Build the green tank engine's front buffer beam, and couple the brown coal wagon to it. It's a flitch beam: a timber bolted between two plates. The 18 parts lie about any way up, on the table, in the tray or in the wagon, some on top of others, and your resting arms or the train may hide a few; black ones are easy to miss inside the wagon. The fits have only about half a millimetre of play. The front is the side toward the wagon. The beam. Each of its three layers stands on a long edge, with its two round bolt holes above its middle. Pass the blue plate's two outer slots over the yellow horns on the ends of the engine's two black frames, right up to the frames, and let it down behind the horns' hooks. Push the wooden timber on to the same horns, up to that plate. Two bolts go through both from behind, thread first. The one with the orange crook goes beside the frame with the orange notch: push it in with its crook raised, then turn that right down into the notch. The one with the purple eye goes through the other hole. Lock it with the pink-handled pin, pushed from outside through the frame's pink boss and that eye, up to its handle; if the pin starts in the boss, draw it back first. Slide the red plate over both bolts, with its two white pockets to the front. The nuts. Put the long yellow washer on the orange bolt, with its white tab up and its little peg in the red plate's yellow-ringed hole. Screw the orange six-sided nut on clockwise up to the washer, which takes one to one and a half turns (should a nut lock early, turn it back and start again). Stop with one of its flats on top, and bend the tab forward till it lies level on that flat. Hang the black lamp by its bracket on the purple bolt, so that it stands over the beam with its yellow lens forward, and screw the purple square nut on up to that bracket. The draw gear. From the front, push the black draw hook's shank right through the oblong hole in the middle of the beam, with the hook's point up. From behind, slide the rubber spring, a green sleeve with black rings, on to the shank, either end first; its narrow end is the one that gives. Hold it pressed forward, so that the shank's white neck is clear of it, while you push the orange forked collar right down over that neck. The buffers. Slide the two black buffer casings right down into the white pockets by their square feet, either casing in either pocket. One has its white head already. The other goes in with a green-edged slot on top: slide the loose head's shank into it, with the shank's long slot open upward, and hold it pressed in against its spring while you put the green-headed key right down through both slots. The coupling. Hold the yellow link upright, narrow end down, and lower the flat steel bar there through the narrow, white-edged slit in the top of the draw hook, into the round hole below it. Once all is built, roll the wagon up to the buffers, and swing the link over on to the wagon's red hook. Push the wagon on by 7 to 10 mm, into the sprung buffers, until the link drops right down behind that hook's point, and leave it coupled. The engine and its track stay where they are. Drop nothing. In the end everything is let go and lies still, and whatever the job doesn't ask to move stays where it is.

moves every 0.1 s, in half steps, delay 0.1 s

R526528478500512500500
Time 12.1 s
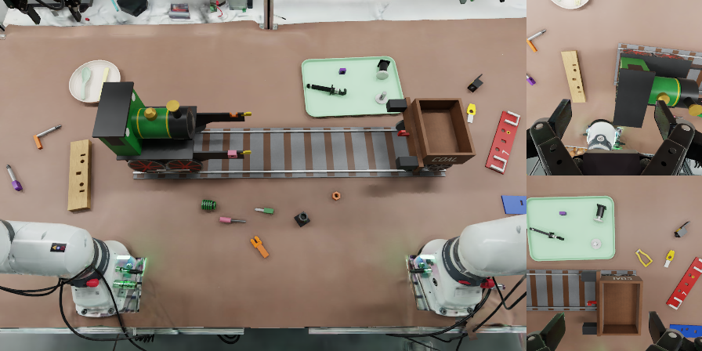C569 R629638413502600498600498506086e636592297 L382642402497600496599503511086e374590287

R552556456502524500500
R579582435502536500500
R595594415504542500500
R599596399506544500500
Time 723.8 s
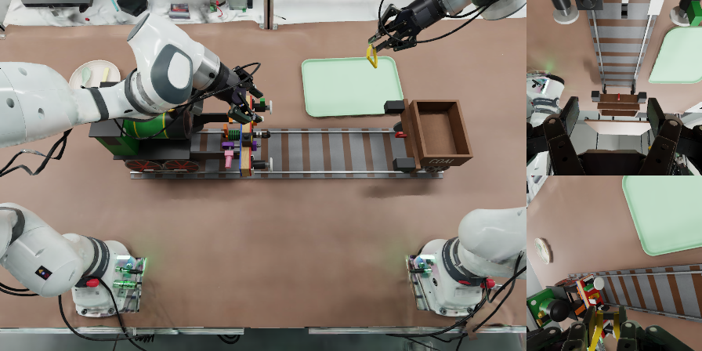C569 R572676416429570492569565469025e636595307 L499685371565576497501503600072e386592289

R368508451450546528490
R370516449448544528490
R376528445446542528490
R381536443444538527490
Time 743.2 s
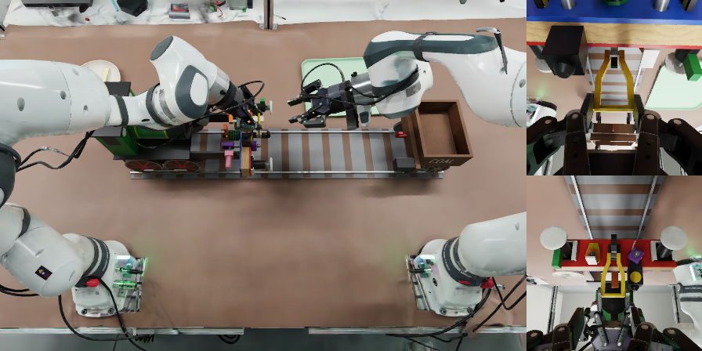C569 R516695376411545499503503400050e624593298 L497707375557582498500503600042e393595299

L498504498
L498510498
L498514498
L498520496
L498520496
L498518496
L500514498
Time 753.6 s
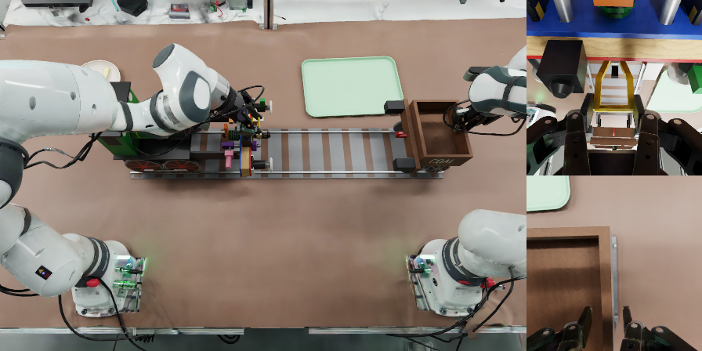C569 R653720376500600499600500501034e632590278 L497712374557582498500502600042e395596300

R500500490
R500500490
R500500490
R500500490
R500500490
R500500490
R500500490
R500498492
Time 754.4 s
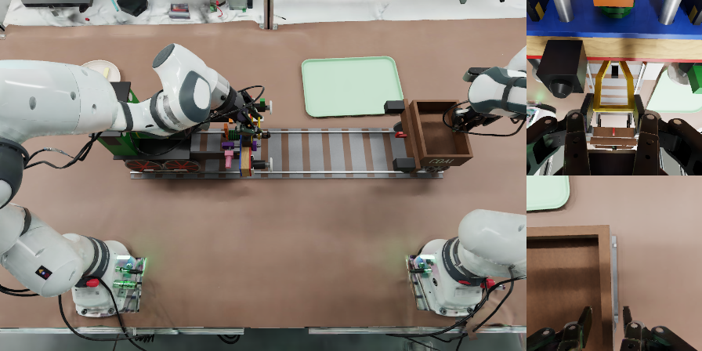C569 R653721376500600499600500501034e632590278 L497712374557582498500502600042e395596300

R500496494
R500494496
R500492496
R502494498
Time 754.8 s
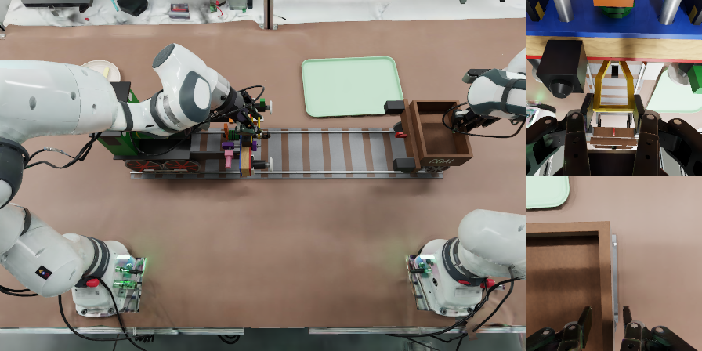C569 R653721375500600500600500502034e632590278 L497712374557582498500502600042e395596300

R502496498
hold
hold
R502500498500500500477
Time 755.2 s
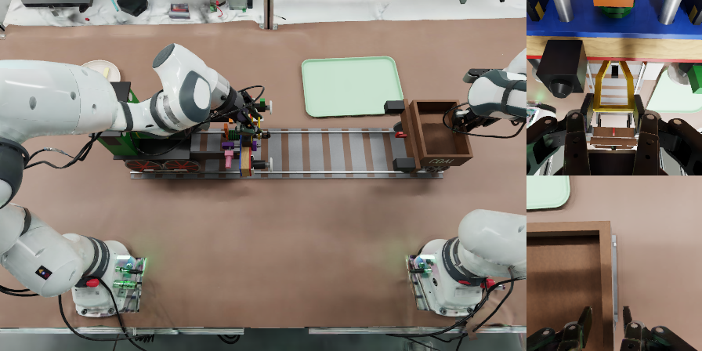C569 R653720375500600500600500502034e632590276 L497712374557582498500503600042e395596300

R502500498500500500477
R502500500500500500478
R502500500500500500491
hold
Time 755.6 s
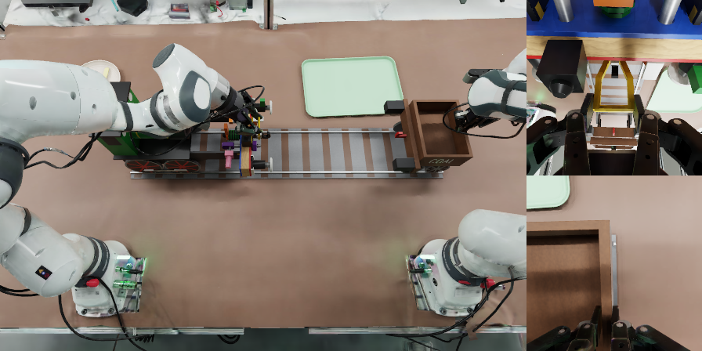C569 R653720375500600500600500502011e632590276 L497712374557582498500503600042e395596300

hold
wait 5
R486500500
R472500500
R446500500
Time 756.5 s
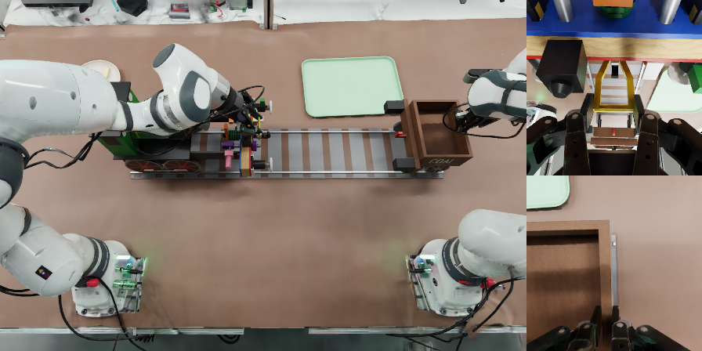C569 R653720375500600500600500502012e632590276 L497712374557582498500502600042e395596300

R424500499
R400500499
R382500499502506502500
R372500499502506504500
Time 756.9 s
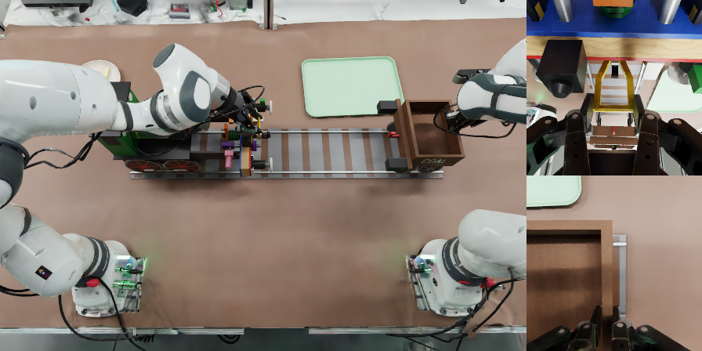C569 R645721375503600500600497504012e630590275 L497712374557582498500502600042e395596300

R368500497502506506500
R368500497500506506500
R368500497500506506500
R368500497500506506500
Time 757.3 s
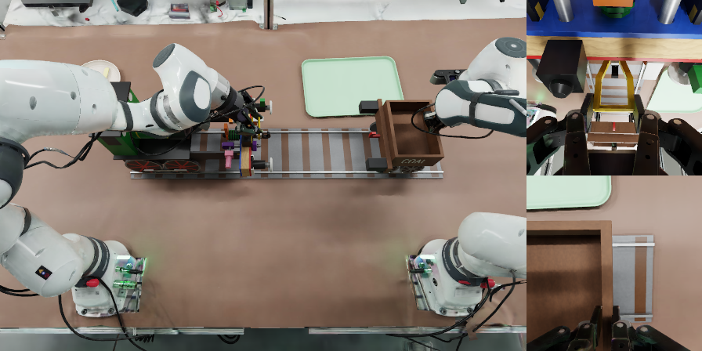C569 R630721375503600501600497503012e628590274 L497712374557582498500502600042e395596300

R366500499500504506500
R364498499498504508500
R362500501498504508500
R360500503496506508500
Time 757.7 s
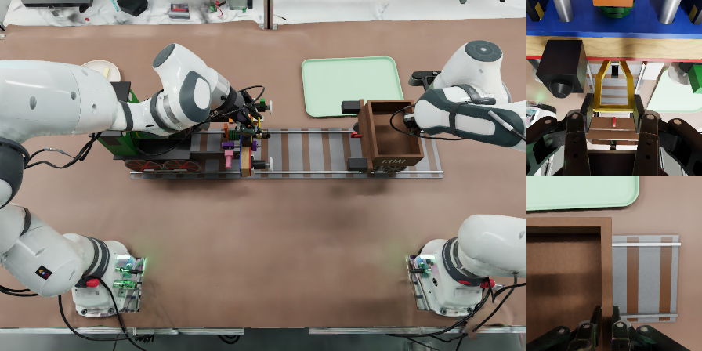C569 R615720374504600503600496503012e626591273 L497712374557582498500502600042e395596300

R356502505496506510500
R352504507494506510500
R350506507492504512500
R352506507492504512500
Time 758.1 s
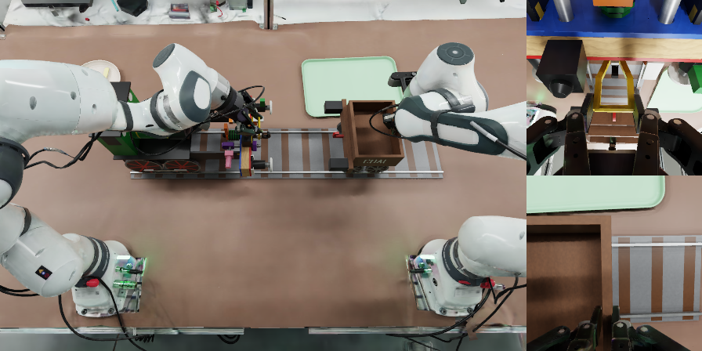C569 R600720373505600504600495503012e625591273 L497712374557582498500502600042e395596300

R354506507492504510500
R368506507492504510500
R380506507492504508500
R392506507492504508500
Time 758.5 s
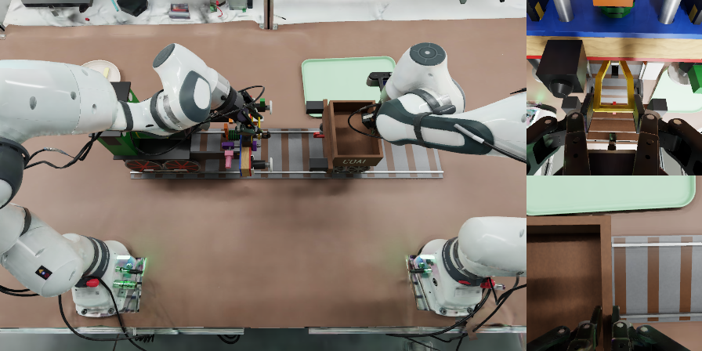C569 R587720373503600505600497502012e624591277 L497712374557582498500502600042e395596300

R400506507492504506500
R402506505492504506500
R402506505492502506500
R420506505492502506500
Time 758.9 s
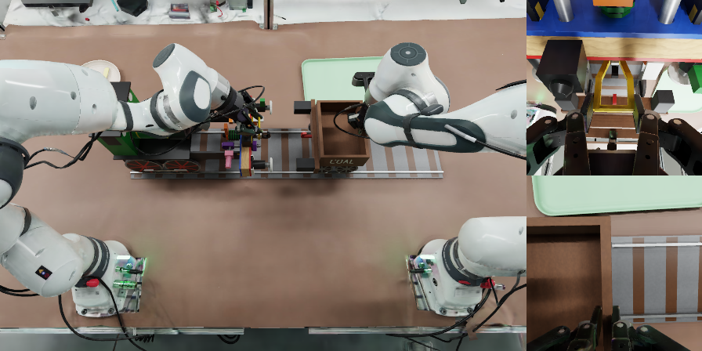C569 R575720373503600505600497502012e624591283 L497712374557582498500502600042e395596300

R438506505492504506500
R456506506492504506500
R464506504492504504500
R468506504492504504500
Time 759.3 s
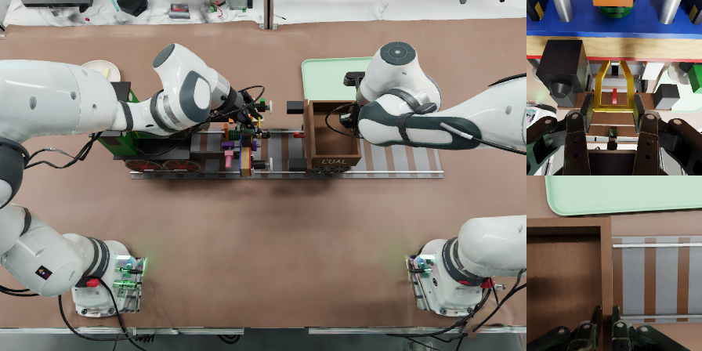C569 R570720374502600504600498503012e624591286 L497712374557582498500502600042e395596300

R470504504492504504500
R470504502492504504500
R470504502492504504500
R470504502492504504500
R470504502492504504500
R470504502492504504500
R474506502494504504500
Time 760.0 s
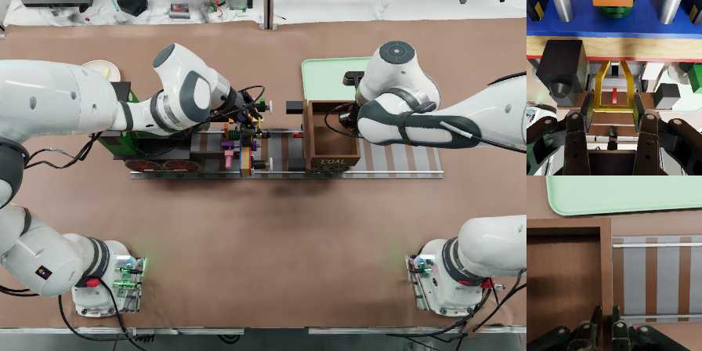C569 R569720374502600503600498502012e624591287 L497712374557582498500502600042e395596300

R480506502494502502500
R490506502
R496504502
R500504500
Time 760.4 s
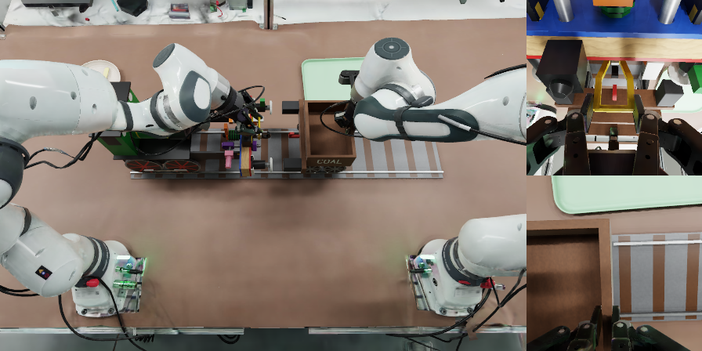C569 R566720374500600501600500501012e624591290 L497712374557582498500502600042e395596300

hold
R504502498
R504502498
R504502498
R504502498
R504502498
R504502498
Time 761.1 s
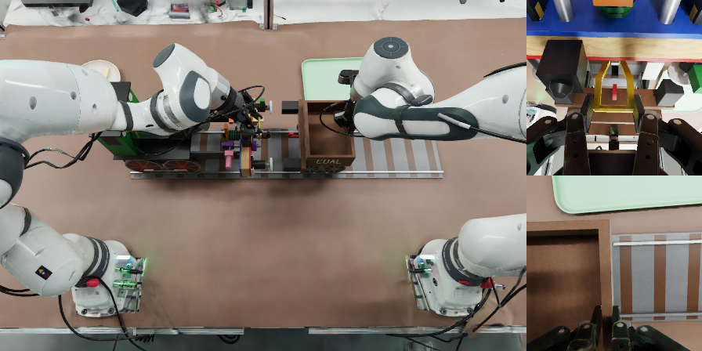C569 R566720374500600500600500501012e624592291 L497712374557582498500502600042e395596300

R504502498
R504502498
R494502500
R486502500
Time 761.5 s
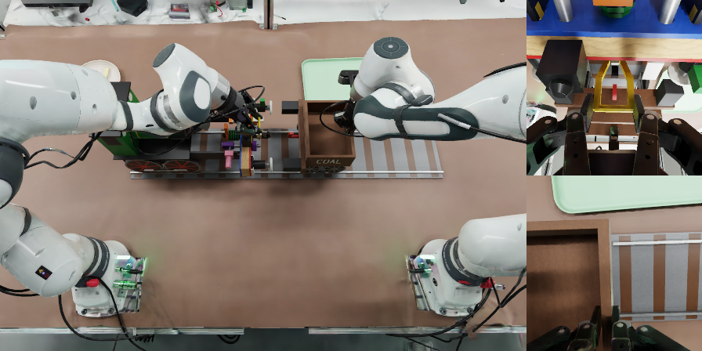C569 R566720374500600500600500501012e624592291 L497712374557582498500503600042e395596301

R476502500
R468500500
R462498500
R460498500
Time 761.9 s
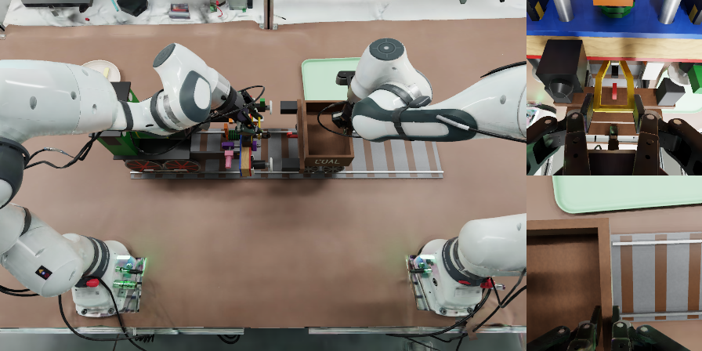C569 R564721374501600501600499501012e624592292 L497712374557582498500503600042e395596301

R458498500
R458498500
R466498500
R474498500
